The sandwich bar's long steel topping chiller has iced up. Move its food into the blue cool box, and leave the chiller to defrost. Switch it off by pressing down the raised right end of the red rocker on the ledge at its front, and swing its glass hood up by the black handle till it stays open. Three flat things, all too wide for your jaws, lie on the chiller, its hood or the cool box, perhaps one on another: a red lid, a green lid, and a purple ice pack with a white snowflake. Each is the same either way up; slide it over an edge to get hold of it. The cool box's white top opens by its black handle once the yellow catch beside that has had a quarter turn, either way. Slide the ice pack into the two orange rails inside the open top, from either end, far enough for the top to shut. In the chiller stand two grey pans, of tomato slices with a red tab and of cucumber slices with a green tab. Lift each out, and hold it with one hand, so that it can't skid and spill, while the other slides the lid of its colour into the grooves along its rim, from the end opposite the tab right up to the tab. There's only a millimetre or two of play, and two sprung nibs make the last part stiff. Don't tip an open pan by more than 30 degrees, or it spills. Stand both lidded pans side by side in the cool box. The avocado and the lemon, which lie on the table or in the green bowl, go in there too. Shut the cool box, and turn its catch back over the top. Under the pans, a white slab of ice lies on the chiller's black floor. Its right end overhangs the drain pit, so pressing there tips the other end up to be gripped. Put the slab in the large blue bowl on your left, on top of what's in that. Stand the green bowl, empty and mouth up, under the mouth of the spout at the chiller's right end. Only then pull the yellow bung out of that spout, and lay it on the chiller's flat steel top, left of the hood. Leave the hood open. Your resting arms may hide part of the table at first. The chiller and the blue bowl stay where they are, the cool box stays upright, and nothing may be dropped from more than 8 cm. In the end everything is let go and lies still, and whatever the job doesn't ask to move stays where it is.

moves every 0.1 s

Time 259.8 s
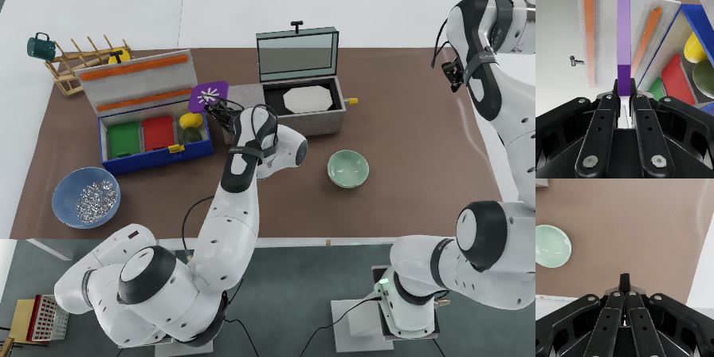C564 R623701408501600500600499510000e606653292 L453733420426529561524596483010e455681274

L456484500488510486490
L458484500489510486490
L459483500489510486490
L459482501489510487490
L460481501490509487490
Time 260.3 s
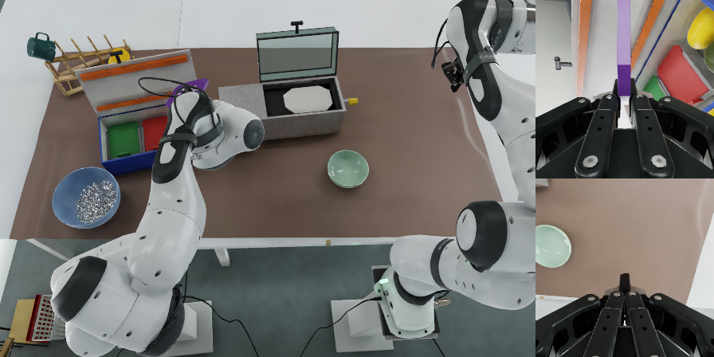C564 R623701408501600500600499510000e606653292 L436726420440549563537587467010e436670269

L460481502490509486490
L460482501490509485490
L462483501490509485490
L461485500490509484490
L461486500490509483490
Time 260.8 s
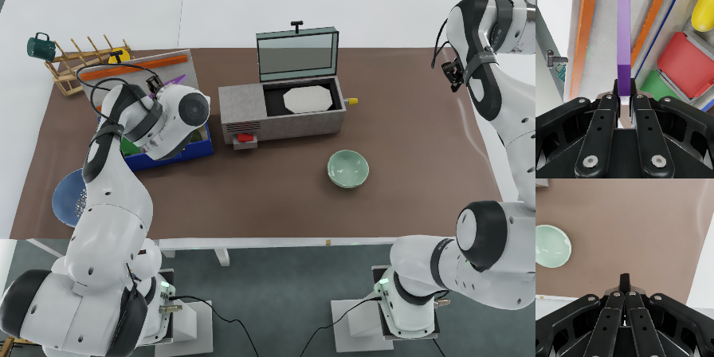C564 R623701408501600500600499510000e606653292 L420721420456566561546575452010e421665266

L464487501491509484490
L463489502491509484490
L462490502491510483490
L465492503491509484490
L463495503491509484490
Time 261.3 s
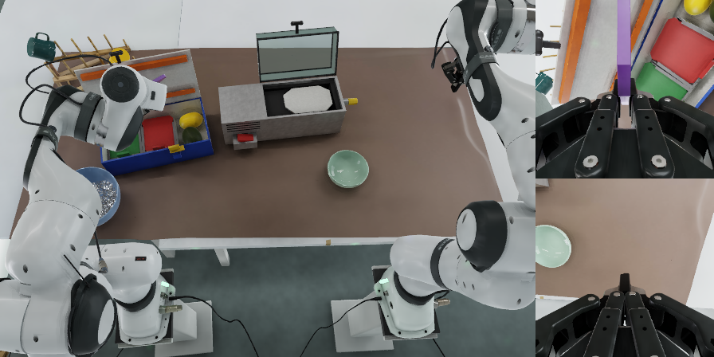C564 R623701408501600500600499510000e606653292 L404719420476580555552559438010e407663266

L462496504490509484490
L465495505491508485490
L463495506491509484490
L462496508490509484490e468492523
L463497508491508484490
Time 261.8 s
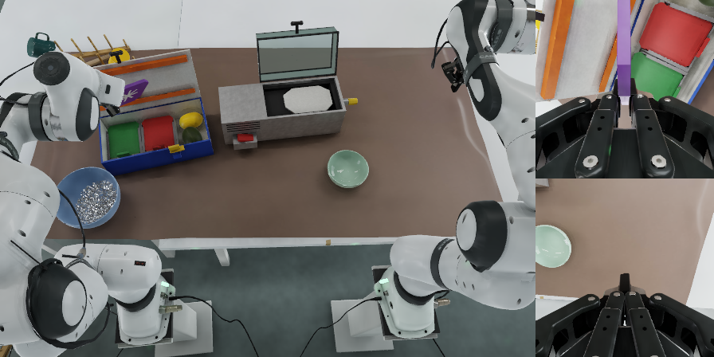C564 R623701408501600500600499510000e606653292 L388723419495589546553541426010e397661269

L462499509491508484490
L461500510491509484490
L461500510491509485490
L459501511491509485490
L458501512492508484490
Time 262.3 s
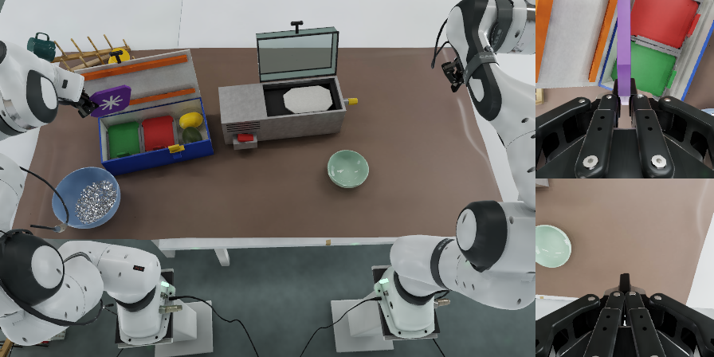C564 R623701408501600500600499510000e606653292 L374728418516593534551521417010e388659279

L459501512492508485490
L457501513492508485490
L455501513492508485490
L456500514493508486490
L453500515493508486490
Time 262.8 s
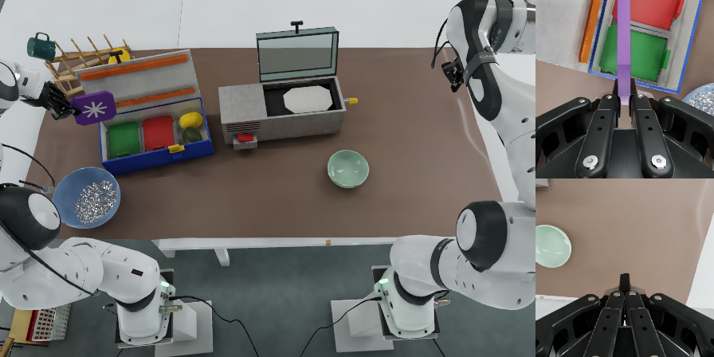C564 R623701408501600500600499510000e606653292 L359735417537591519544501410010e385656298

L453500516492508486490
L453500517493508488490
L450502519493509489490
L451504521493510490490
L453507520493509491490
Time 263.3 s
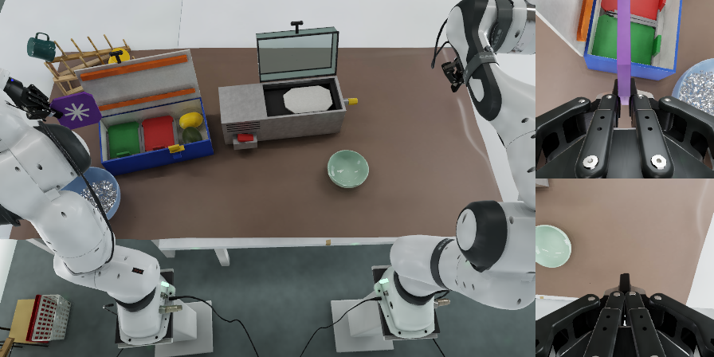C564 R623701408501600500600499510000e606653292 L344738417555583506535483408010e389660330

L459509524494508493490
L469507526496507495490
L479501527498506495490
L485495524500505496490
L490491521502504496490
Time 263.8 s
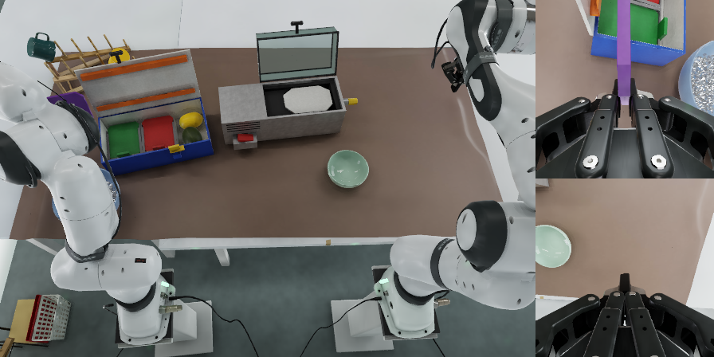C564 R623701408501600500600499510000e606653292 L335744423559581496529474408010e384673352

L493490519504503497490
L496490518504502497490
L498491517504502497490
L498492517504502497490
L498493517503501497490
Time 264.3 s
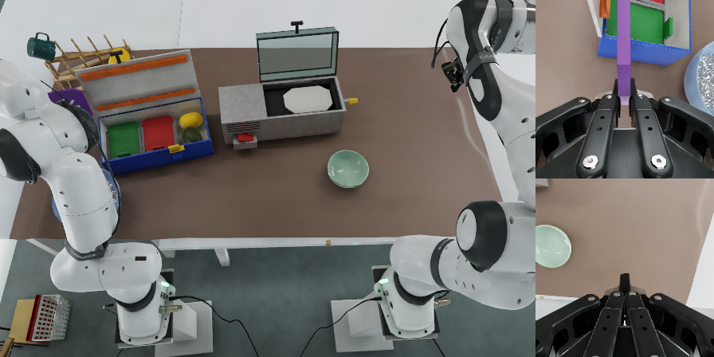C564 R623701408501600500600499510000e606653292 L334744427559580495527474408010e382676355

L498493514503501497490
L498492511503501497490
L498491509503500497490
L499491508503500496490
L499490508503500496490
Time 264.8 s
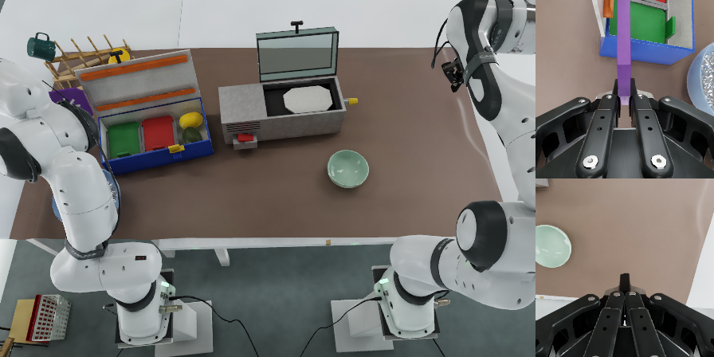C564 R623701408501600500600499510000e606653292 L334745428559580494527474407010e381678356

L499490508503500496490
L498493507503500498490
L498496505
L500499503
hold
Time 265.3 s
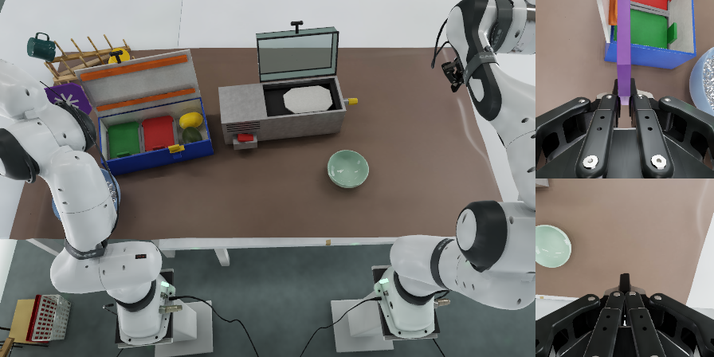C564 R623701408501600500600499510000e606653292 L333743430561579497526476407010e379679357

hold
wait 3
L500500502
L499501505
L499501508
L498502510
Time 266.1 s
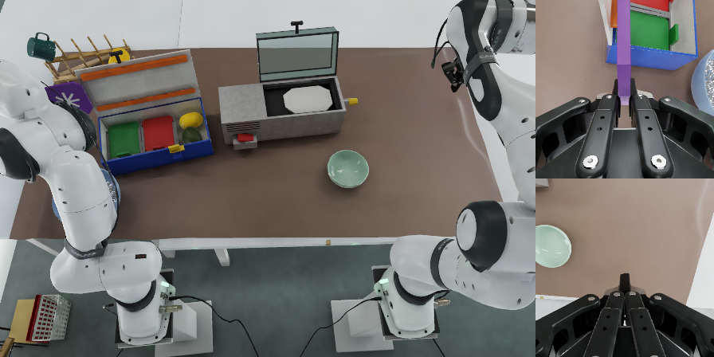C564 R623701408501600500600499510000e606653292 L334743431561579497526476406010e379679357

L497502511
L496502511
L496501508
L496501508
L497501508
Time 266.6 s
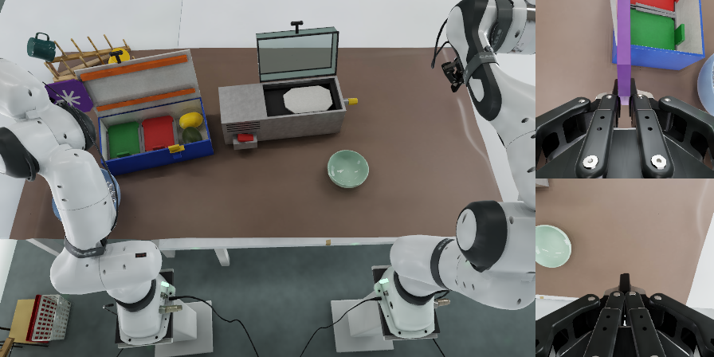C564 R623701408501600500600499510000e606653292 L333743435561579497525477406010e377682359

L498500507
L498500505
L498500503
L498499502
L498499502
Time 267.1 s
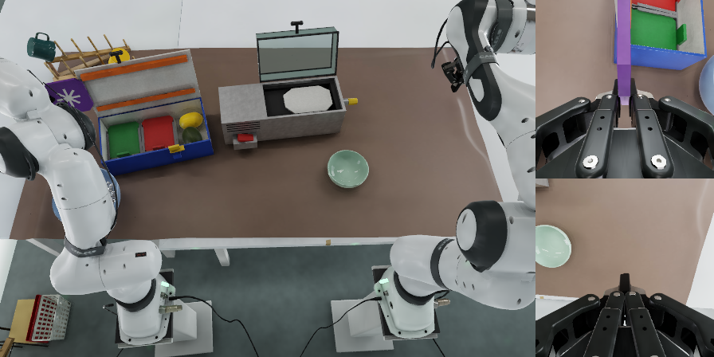C564 R623701408501600500600499510000e606653292 L333744436561579497525476406010e376683360

L499499502
L499500502
L499500502
L499500502
L499500502
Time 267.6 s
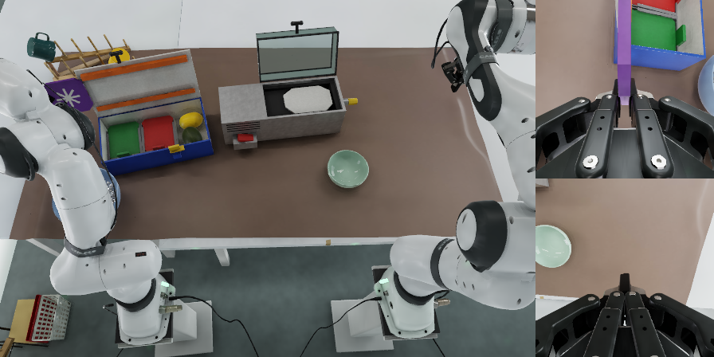C564 R623701408501600500600499510000e606653292 L333743436561579496526476406010e376683360

L499501502
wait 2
L502501502
L505501503
L508501504
L510501505
L512501505
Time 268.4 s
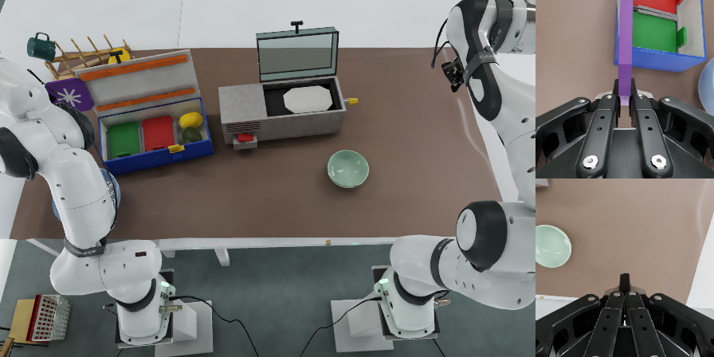C564 R623701408501600500600499510000e606653292 L334743437562579496526475407010e376683360

L513501505
L514500505
L515500504
L516500504
L517500503502500500490
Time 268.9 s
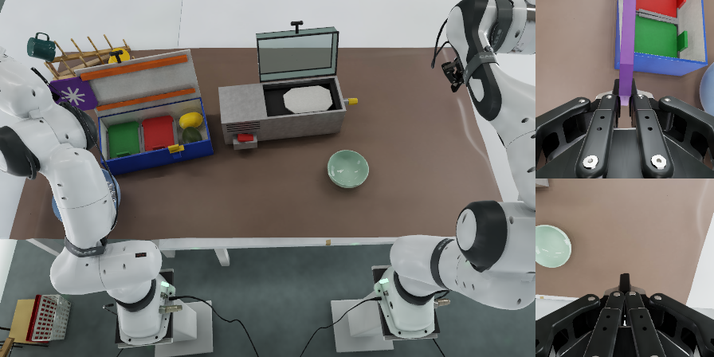C564 R623701408501600500600499510000e606653292 L336744438561579495525475407010e377683360

L521500504
L524500504502500499490
L528500504
L530500504502501499490
L525500502
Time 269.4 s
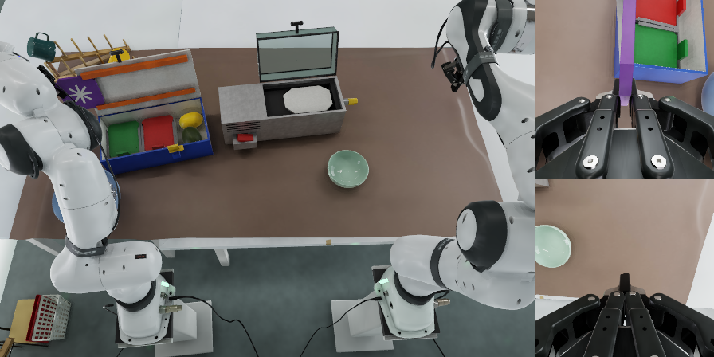C564 R623701408501600500600499510000e606653292 L342744441562579494524475406010e380683361

L524500501
L522501500
L521501500
L518501498
L518500498
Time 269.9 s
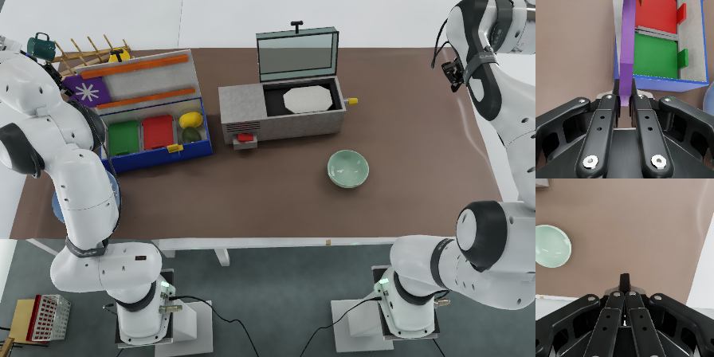C564 R623701408501600500600499510000e606653292 L346744443562578494523475406010e382681360

L518500498
L519501498502501500490
L519501498
L517501497
L514501495
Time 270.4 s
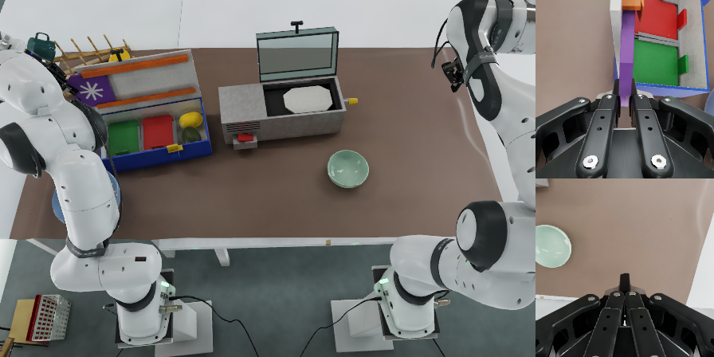C564 R623701408501600500600499510000e606653292 L350744444562578494523475406010e384680360

L511501494
L509501494
L509501494
L509501494
L508501493
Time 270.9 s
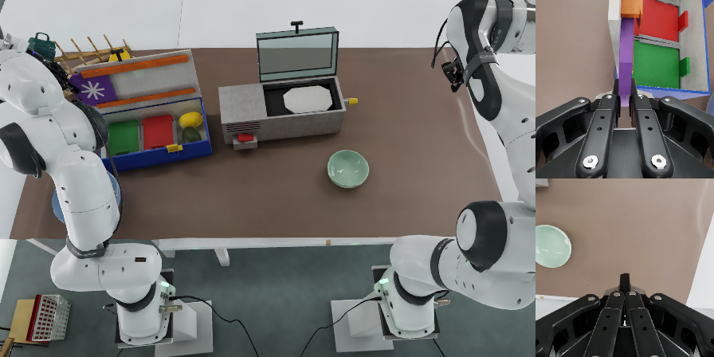C564 R623701408501600500600499510000e606653292 L351743444562578495523476406010e385679359

L506502492
L503503491
L503503492
L502503493
L499503493
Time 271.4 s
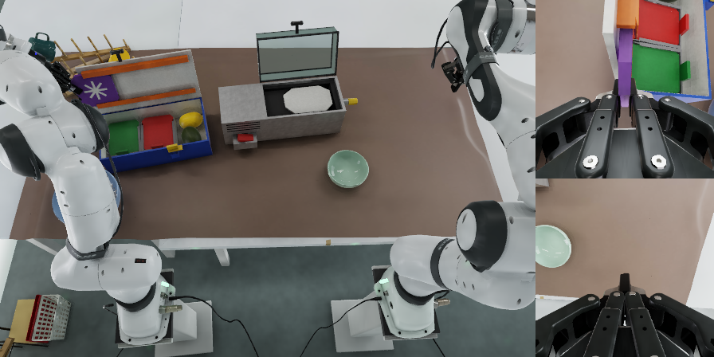C564 R623701408501600500600499510000e606653292 L353743444562579497524478405010e386677357

L497503494
L497503494
L497502494
L497502494
L498502495
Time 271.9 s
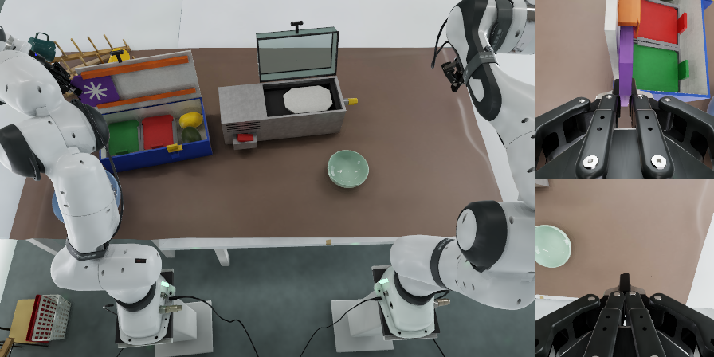C564 R623701408501600500600499510000e606653292 L353743443562578496523478405010e386677357

L498502497
L498501498
L498501499
L498501499
L498501499
L498501499
L498501499
L498501500
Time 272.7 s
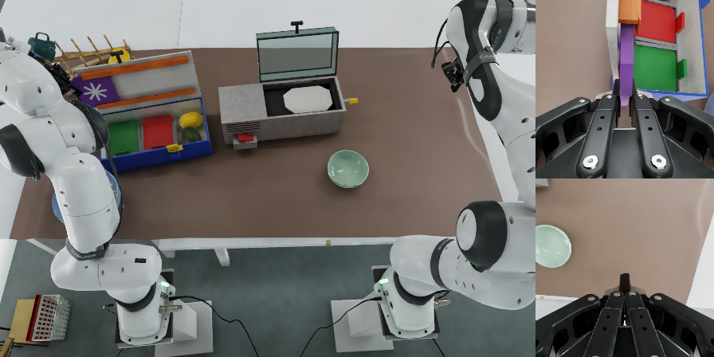C564 R623701408501600500600499510000e606653292 L353744442562578496522477405010e386677357

L498501501
L498501501
L498501501
L498501501500500501516
L498501501500500501516
L498501501500500501516
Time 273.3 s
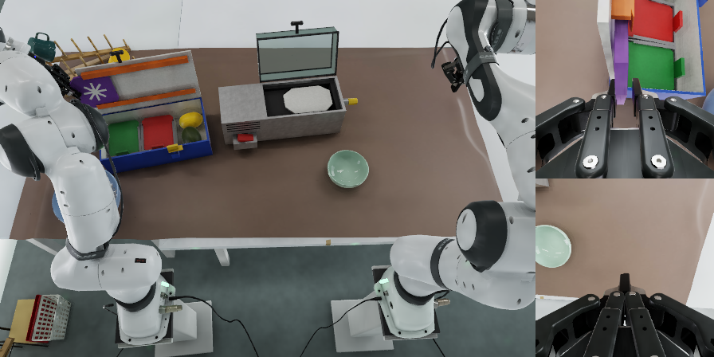C564 R623701408501600500600499510000e606653292 L352744441562578494522475406022e386677357

L499500505501500500508
L500498507
L501497508
L501497507
L501497506
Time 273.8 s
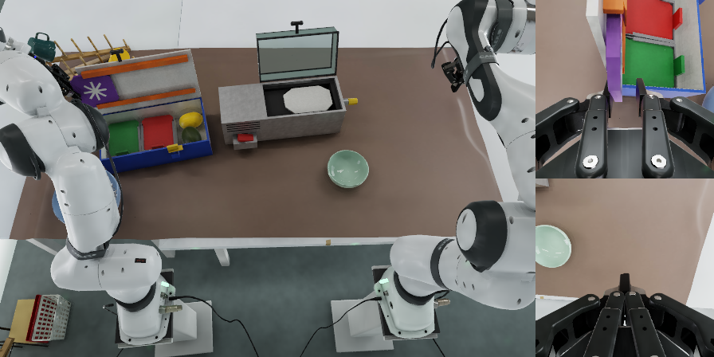C564 R623701408501600500600499510000e606653292 L352744441562579493522475406026e386677357

L501497505
L501498505
L502499504
L492500502
L482500499
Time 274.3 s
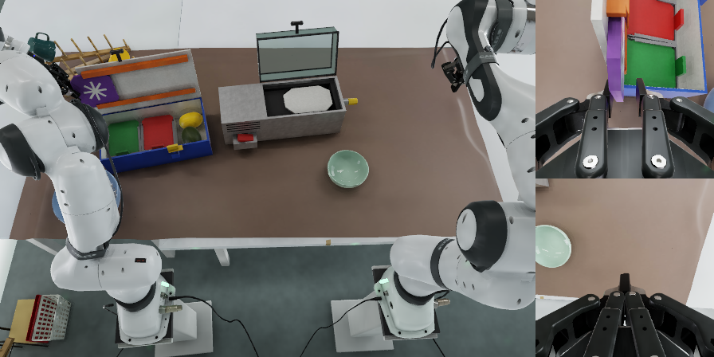C564 R623701408501600500600499510000e606653292 L352744442562579494522476405026e386677357

L471500495502499501475
L465500492504499503475
L475500491508498508475
L486500491512497512489
L499499489515497516500
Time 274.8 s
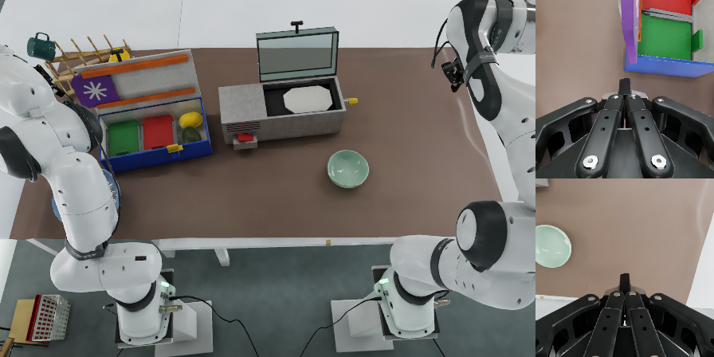C564 R623701408501600500600499510000e606653292 L338745442554584504527488404000e384676355

L511498481517497517500
L518497475518497516500
L522499471519497514500
L523502469519498513500
L524505469519498513500
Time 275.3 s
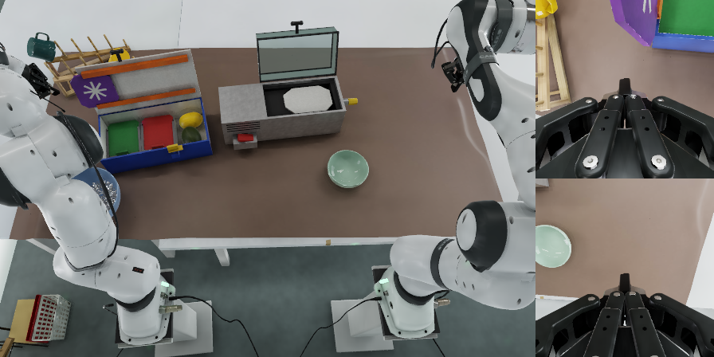C564 R623701408501600500600499510000e606653292 L335743441529592527531517407000e392661333

L526505471519498513500
L528504474519498512500
L530501477520499512500
L529499479521499513500
L526498480521499514500
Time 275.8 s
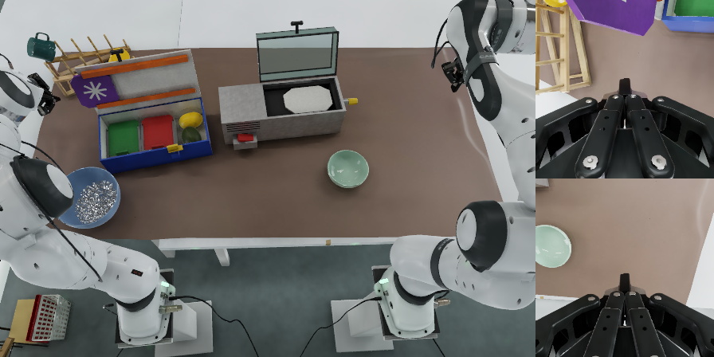C564 R623701408501600500600499510000e606653292 L336744436508587548529544415000e387655306

L524497480521499515500
L522497480520499516500
L522497480520498516500
L521497483519499515500
L521497485518499514500
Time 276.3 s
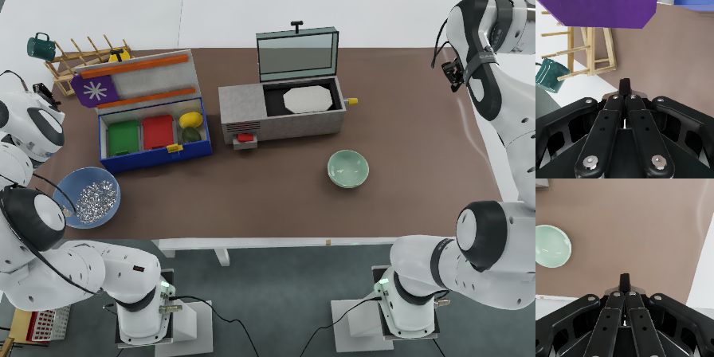C564 R623701408501600500600499510000e606653292 L337743432488575566521566428000e387656294

L521499496513501510500
L520500504509502506500
L519500511506503503500
L516500513504503502500
L513503513503502501500
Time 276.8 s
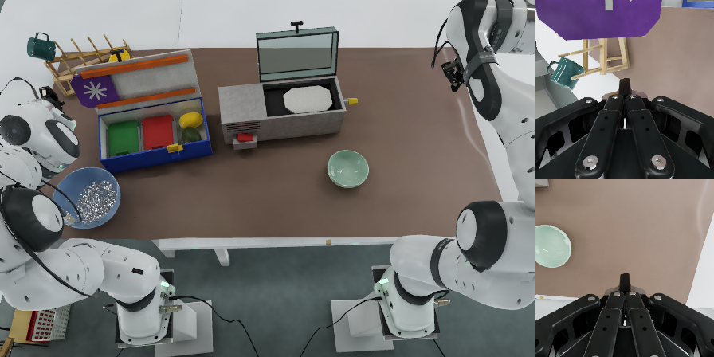C564 R623701408501600500600499510000e606653292 L339744433481566573516575436000e386656294

L511503513
L509501514
L509500515
L509500515
L509500513
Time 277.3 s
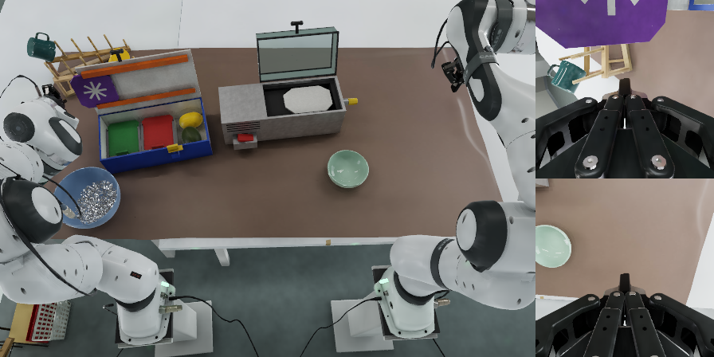C564 R623701408501600500600499510000e606653292 L340745436481565573515576436000e385656298

L509500510
L510499508
L510498506
L510498505
L510498504
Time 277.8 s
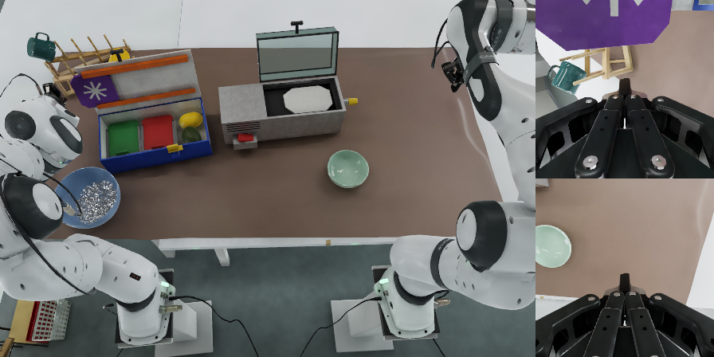C564 R623701408501600500600499510000e606653292 L339745438480565573515576436000e384656300

L510498504
L510499504
L507500502
L504501500
L501501498
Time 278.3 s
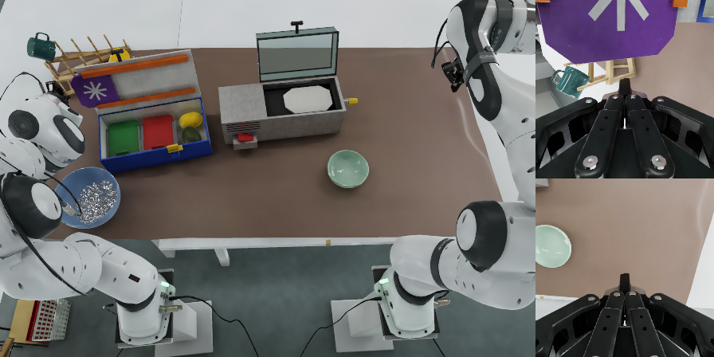C564 R623701408501600500600499510000e606653292 L342745439481564574515577437000e384656300

L500501497
L501501497
L501501497
L501501498
L501500498
hold
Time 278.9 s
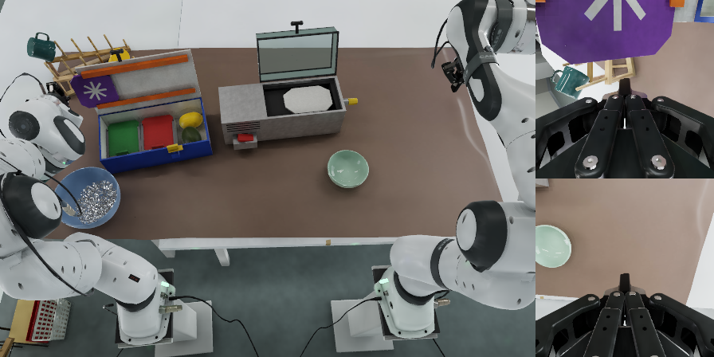C564 R623701408501600500600499510000e606653292 L342745439481564574515577437000e384656300

hold
hold
hold
hold
hold
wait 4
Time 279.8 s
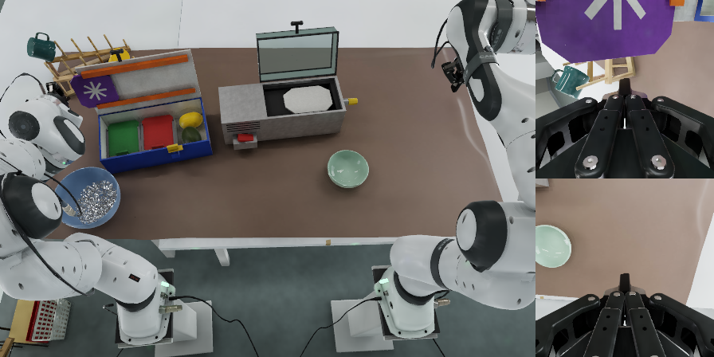C564 R623701408501600500600499510000e606653292 L342745439481564574515577437000e384656300

hold
hold
L503500502
L505500505
L508500508
L509501509
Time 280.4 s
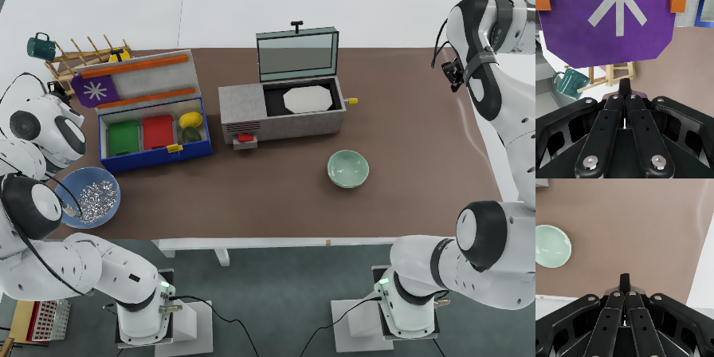C564 R623701408501600500600499510000e606653292 L344745440482564575515577438000e384656300

L510501509
L510502508
L510503507
L508505506
L507507506
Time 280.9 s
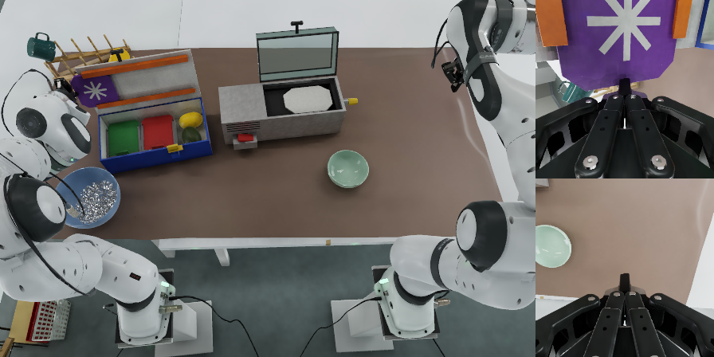C564 R623701408501600500600499510000e606653292 L349743441484563576514577438000e386655300

L507508506
L506509506498498501500
L506509507498498501500
L506510507498497501500
L506510507498497501500
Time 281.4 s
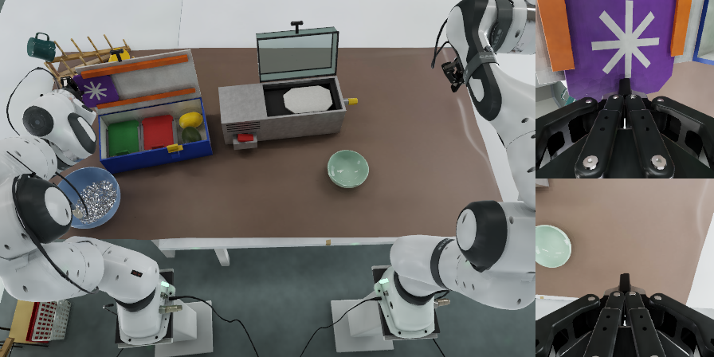C564 R623701408501600500600499510000e606653292 L353742442484563576513577438000e388655300

L506511507498497501500
L505512507498497500500
L502512506499497500500
L502512506499497500500
L503512506499497500500
